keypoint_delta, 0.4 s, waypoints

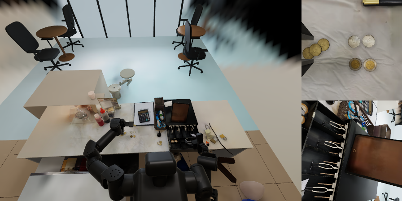R 351 1080 467, -26 55 80, 95 -1 31, 107. L -283 1190 574, 0 100 0, 5 0 -100, 32. Camera 1243, 0 77 64, 100 0 0

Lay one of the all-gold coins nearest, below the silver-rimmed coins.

L499541500500499504501499495
